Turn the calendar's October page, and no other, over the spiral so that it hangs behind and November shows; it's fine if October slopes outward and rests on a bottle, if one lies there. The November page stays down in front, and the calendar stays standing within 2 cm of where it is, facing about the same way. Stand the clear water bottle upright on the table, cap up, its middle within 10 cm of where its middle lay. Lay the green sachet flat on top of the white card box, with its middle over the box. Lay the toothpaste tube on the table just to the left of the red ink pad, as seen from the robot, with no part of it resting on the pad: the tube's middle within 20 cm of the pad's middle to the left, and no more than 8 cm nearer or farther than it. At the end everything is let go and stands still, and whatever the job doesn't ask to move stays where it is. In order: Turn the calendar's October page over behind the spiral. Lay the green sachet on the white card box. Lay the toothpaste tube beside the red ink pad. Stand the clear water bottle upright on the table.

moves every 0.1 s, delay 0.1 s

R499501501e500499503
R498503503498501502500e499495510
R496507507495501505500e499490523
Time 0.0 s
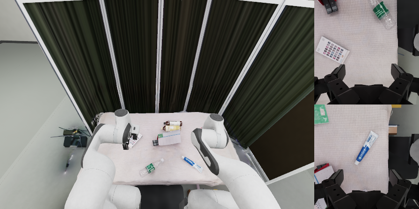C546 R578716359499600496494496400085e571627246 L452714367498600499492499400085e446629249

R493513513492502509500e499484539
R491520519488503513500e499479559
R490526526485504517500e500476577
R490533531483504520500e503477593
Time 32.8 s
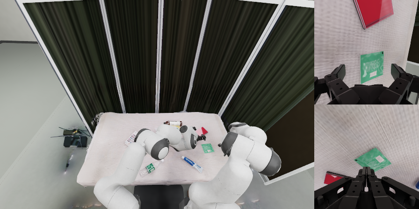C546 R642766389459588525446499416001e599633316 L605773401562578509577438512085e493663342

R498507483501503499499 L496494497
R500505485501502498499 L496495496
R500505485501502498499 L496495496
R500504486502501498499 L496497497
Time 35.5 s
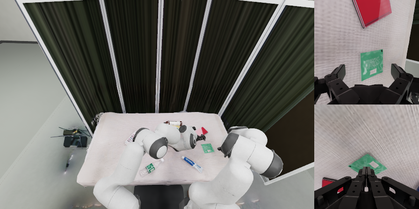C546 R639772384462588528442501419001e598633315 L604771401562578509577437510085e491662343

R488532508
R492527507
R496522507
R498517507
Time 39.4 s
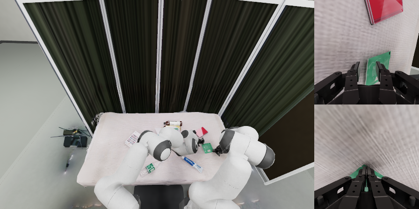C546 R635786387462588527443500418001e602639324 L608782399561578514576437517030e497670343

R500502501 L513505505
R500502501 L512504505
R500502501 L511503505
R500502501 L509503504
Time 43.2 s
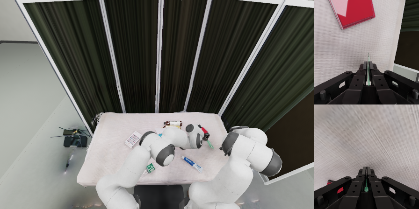C546 R646771385464589529444504417001e600633316 L617763403563576514574435516004e500664336

R497478481497501503499 L488493492
R497476480497501503499 L489497492
R497476480497501504499 L490499492
R497476481497501504499 L491498493
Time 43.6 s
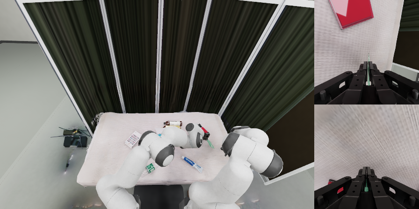C546 R648768383464589528444503417001e600633315 L616762403563577514575436517004e500662335

R497476481498501504499 L491497494
R497477482498501504499 L492496495
R496479483497501503499 L494496496
R494481484497500503499 L497497497
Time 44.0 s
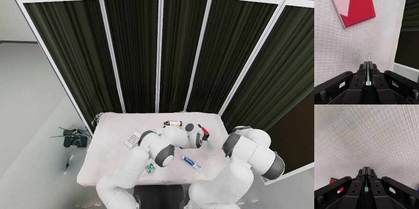C546 R649766382464589529443504418001e599632313 L614762402562577514576437516004e499660334

R493484485497500503499 L499499498
R492485485497501504499
R492486485497501504499 L501502500
R492486485497501504499 L502502501
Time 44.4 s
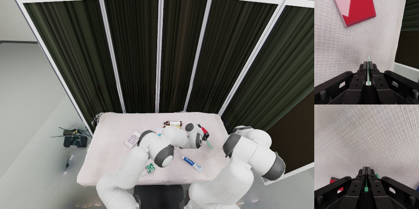C546 R649765382463589528444502417001e599631312 L613761401561578513576437517004e499659334

R494487487498501502499 L502501501
R495490490 L502501501
R495494493 L502501502
R496499496 L502501502
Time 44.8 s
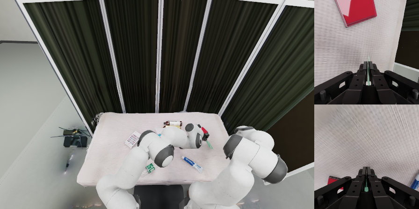C546 R648761379462588527443500418001e598630309 L613761401561578513576437517004e499659334

R498502499 L502501502
R500503501 L502501502
R501503502 L502501502
R502503503 L502501502
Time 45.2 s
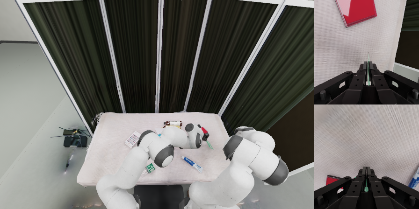C546 R647761378461588527443500418001e597629308 L613761401561578513576437517004e499659334

R502502503 L502501502
R502502503 L502501502
R502502503 L502501502
R502502503 L502501501
R502502503 L501501501
R502502503
R502502502
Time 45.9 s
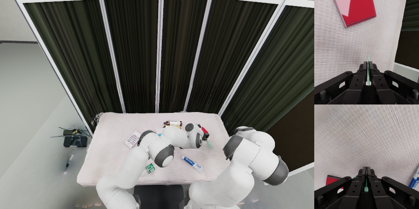C546 R647761378461588527443500418001e597629308 L614761401562578514576437517004e499659334

R502502502
R502502502
R502502501
R501502501
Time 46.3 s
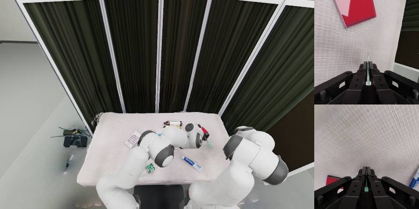C546 R647761378462588527443500418001e597629309 L614761401562578514576437517004e499659334

hold
hold
hold
hold
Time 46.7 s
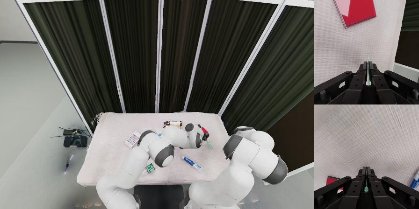C546 R648762378462589526443500418001e598629309 L614761401562578514576437517004e499659334

hold
R500499500501500501540 L496486500500501499496
R500498500501500501540 L491471501500503498496
R500498500501500501540 L486458501499504497496
R500498500501500501540 L484459500499504498496
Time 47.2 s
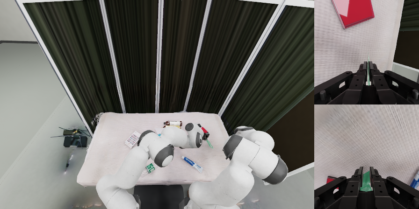C546 R648762378462589526443500418023e598629309 L614757403563576513575435515004e497658334

R500498500500500501540 L479456498499504498496
R499498499500500501540 L475456494499505499496
R499498499500500501540 L473455492498505499496
R499499499500500501536 L475463491499505499496
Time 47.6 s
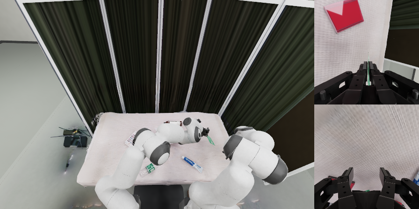C546 R648762379462589526443500418059e598629309 L611744405567574510573433513004e491651333

R499499499500500501526 L470465492499505499496
R499499499500500501517 L465466492499505499496
R499499499500500501508 L460465493499505499496
L464472493499504500496
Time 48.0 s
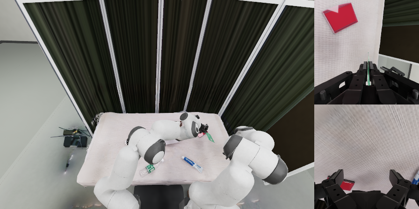C546 R647762379462588526443500418085e598629309 L606733406570571507571430510004e485645332

L458478493499504500496
L453483493499505500496
L447486494499505500496
L454490494499504501496
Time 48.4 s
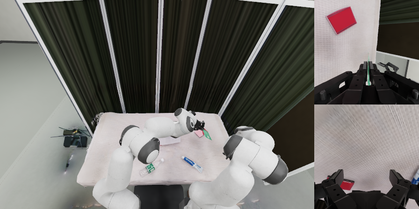C546 R648762378461588526443499418085e598629309 L596726408572569503569428508004e478639330

L451494495499504500496
L450497494499505500496
L446500494499505499496
L453501493500504500496
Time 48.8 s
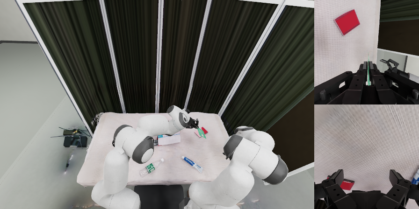C546 R648762378461588526443499418085e598629309 L584724410574568500568426505004e471636328

L451501494500504500496
L450501493500504500496
L446501494499505500496
L454501493499504500496
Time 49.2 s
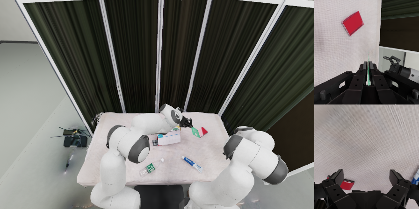C546 R648762378461588526443499418085e598629309 L572724412575566497566425502004e466633327

L452502494499504500496
L450502495499504500496
L446502495499504500496
L453502495499503500496
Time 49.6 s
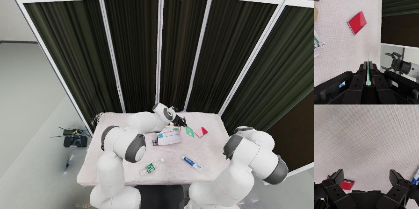C546 R648762378461588526443499418085e598629309 L560724413577564493564423499004e461631326

L451502495499503500496
L450502495499504499496
L446503495499504499496
L454503494499503500496
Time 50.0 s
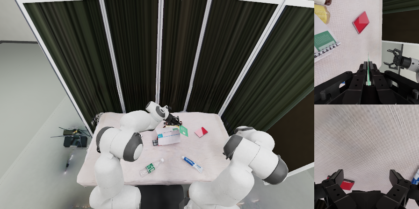C546 R648762378461588526443499418085e598629309 L548724415578561490561421497004e458630325

L453503495499503500496
L452503494498504500496
L448503494498505500496
L454504494498504501496
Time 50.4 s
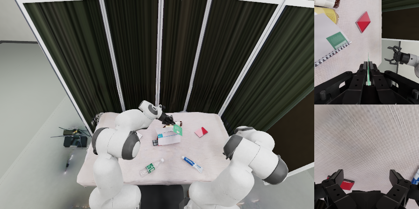C546 R648762378461588526443499418085e598629309 L536723417580558487558419495004e454630325

L452504495499504501496
L452504495499505501496
L448504496498505501496
L456503496498505502496
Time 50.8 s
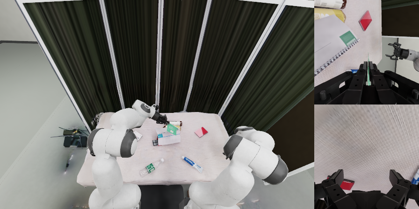C546 R648762378461588526443499418085e598629309 L523723419581556484556417493004e450630326

L455503498498505501496
L454504499498505501496
L450505501498506500496
L457507501498505500496
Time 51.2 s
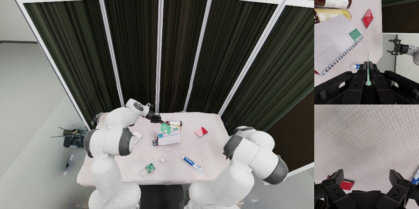C546 R648762378461588526443499418085e598629309 L511722419581555481554417490004e447631326

L456508502497505500496
L455509502497506500496
L451509503497506500496
L459509503497505500496
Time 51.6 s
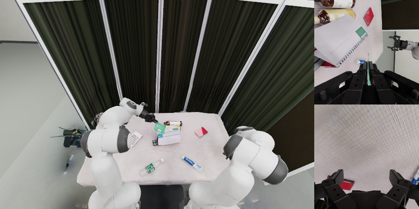C546 R648762378461588526443499418085e598629309 L499722421582553478552415488004e443632329

L457508503497505500496
L455508503497506500496
L451507503497507500496
L458507502497506500496
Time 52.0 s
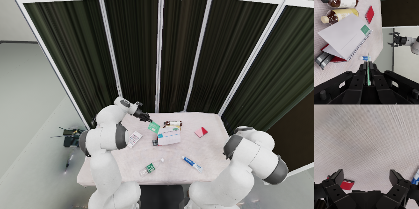C546 R648762378461588526443499418085e598629309 L487722423582551475549414486004e439635333

L456508503496506500496
L454509503496506500496
L450510504496506499496
L457509503497505500496
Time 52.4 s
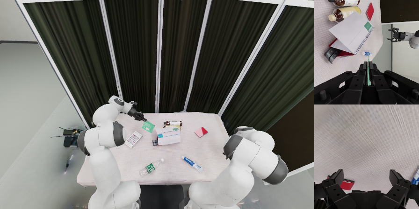C546 R648762378461588526443499418085e598629309 L475722425583548471546413485004e434639337

L457515504497505500496
L457520503497506500496
L454524503496507500496
L461522503496506500496
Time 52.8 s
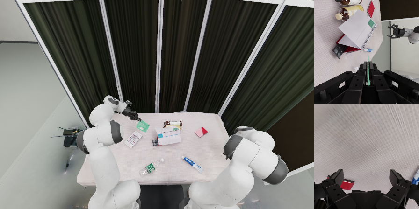C546 R648762378461588526443499418085e598629309 L464725427583546468543411483004e430645341

L465529503496506500496
L468536502496506500496
L469543501496507499496
L474537500497506500496
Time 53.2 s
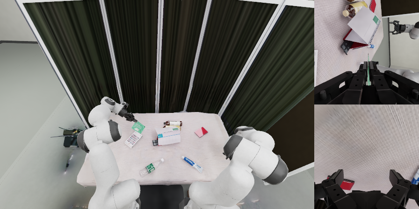C546 R648761378461588526443499418085e598629309 L455733428582544464540410482004e425653347

L476540500497506500496
L478543500497506500496
L478546499497506500496
L481540499497506500496
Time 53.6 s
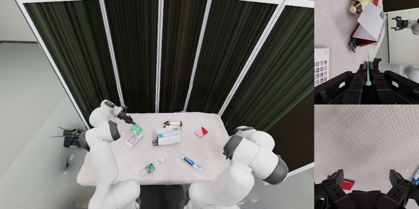C546 R648761378461588526443499418085e598629309 L451744429582542460537409480004e422663353

L481542498496506500496
L481544499496506500496
L480546499497506500496
L481540499497505500496
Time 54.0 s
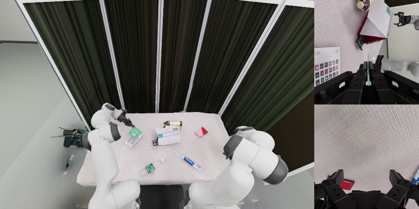C546 R648761378461588526443499418085e598629309 L448755429581539457533408480004e420673357

L483538499497505501496
L484533498497504501496
L486529498498504502496
L487525498498503502496
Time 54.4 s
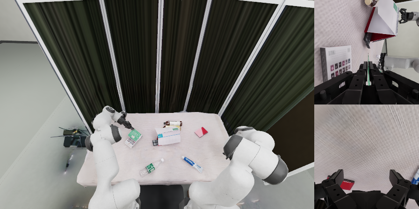C546 R648761378461588526443499418085e598629309 L446765430581537454531407480004e418684360

L488522498498503503496
L489518497498503503496
L489516496497503503496
L490515496497503503496
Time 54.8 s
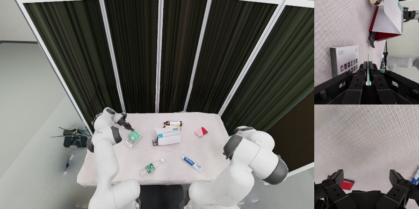C546 R648761378461588526443499418085e598629309 L445770430581537454530407479004e418689361

L491515496497502503496
L491515496498502503496
L492513496498502503496
L492510495498502503496
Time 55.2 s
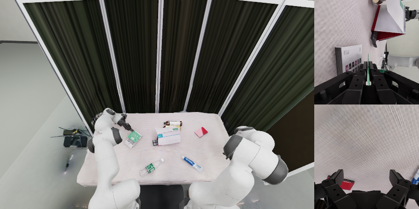C546 R648761378461588526443499418085e598629309 L444773430581536454530407479004e418693361

L492507495497502503496
L492505495497502503496
L492505495497502504496
L493505495497502504496
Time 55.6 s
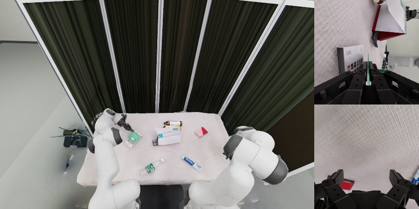C546 R648761378461588526443499418085e598629309 L444774430580536453530407479004e418694361

L494504496497501503496
L497502498498500502496
L498501499
hold
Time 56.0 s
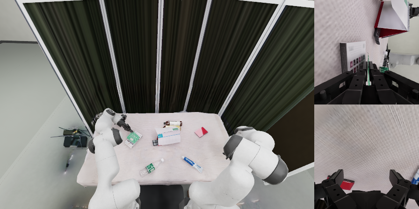C546 R648761378461588526443499418085e598629309 L443775429579537451531407480004e417695361

hold
hold
hold
hold
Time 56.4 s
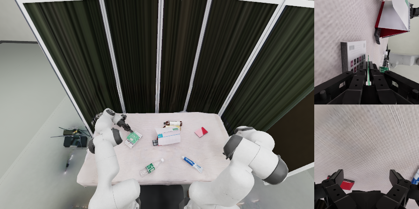C546 R648761378461588526443499418085e597629309 L442775429579537451532407480004e417695361

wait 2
R486500496497500495480 L501501500500500500526
R472500492494500491480 L501503500500500500526
R461500489492500487484 L501505500500500500524
R453498487490501485494 L500507501501500502515
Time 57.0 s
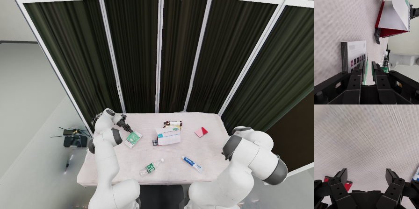C546 R642762377465591523444499417065e594627307 L442775429579537451532407480024e417695361

R452496485490501484500 L499509501503500505506
R454495484491501484500 L499510502505500507500
R456495483492502484500 L497508504506500510500
R457496484492502484500 L495505504507501511500
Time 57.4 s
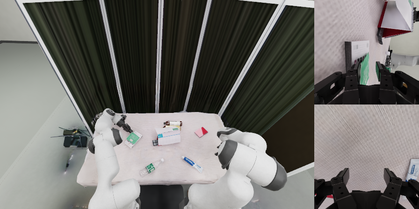C546 R627762374478597512444497417065e586623299 L441777430578541453536409479030e418694361

R458496484492502484500 L493501503508501512500
R458496486492502484500 L489497504509501512500
R458496487493502484500 L486495504508501511500
R458496488494502484500 L484495504508502511500
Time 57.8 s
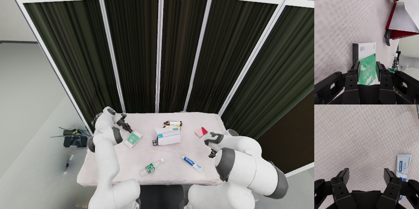C546 R613762369493600500444496417065e579621292 L439777433573551455544414474030e419689361

R458496489494502484500 L482490505506502508500
R458496490494502484500 L482485506505501505500
R458496489493502485500 L482482508504501503500
R459496488492502485500 L484471507503501502500
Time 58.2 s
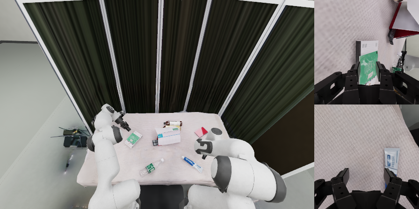C546 R598762366507599493443498418065e574620288 L434773435570557458549418471030e419686361

R461497489492501485500 L486462505
R465497491492501486500 L488458504
R473497493494501489500 L491462503
R480501497495501491500 L495475501
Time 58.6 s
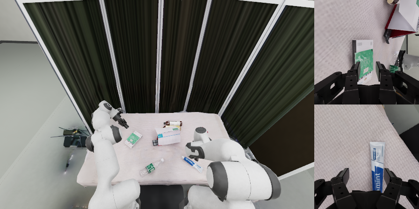C546 R586763361520597484443498418065e570620286 L430763437570558458549419469030e418684360

R486504500497501492500 L498487499
R488506502497501493500 L500496498
R489508504497501494500 L500499497
R489509504497501495500 L500499497
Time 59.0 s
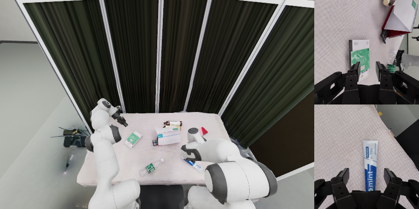C546 R581763359526595482443500418065e568620287 L429760438569559458550419469030e418683360

R490509506497501496500 L500499497
R491509506497501496500 L500500498
R491509507497501497500 L500500498
R491508507497501497500
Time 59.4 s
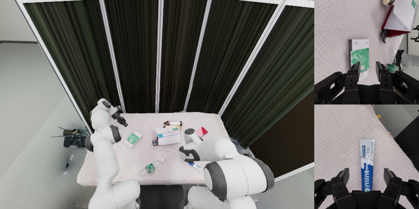C546 R579765358528594480442500418065e568621290 L429760438569558458550419469030e418683360

R493507508498501497500
R495505508498500497500
R497504508
R498503508
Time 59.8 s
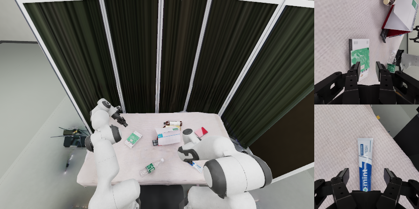C546 R578767358529593478442499419065e569621292 L429760437569558458550419469030e418683360

R498502508
R498502508
R498502507
R498502505
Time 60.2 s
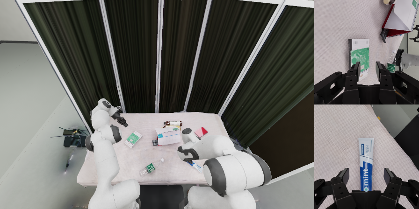C546 R577767359530593478442500419065e569621293 L430760437569558457550419469030e418683360

R499502503
hold
hold
hold
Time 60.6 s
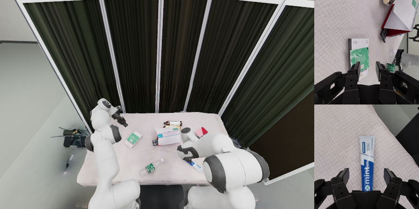C546 R577768360530592477442499419065e570621296 L429760437569559457550419469030e418682359

R501498499
R501498499
R501498499
R501498499
R501498499
R501498499
R501498499
R500513499
R500525498
R498535498501499501500
R496540498
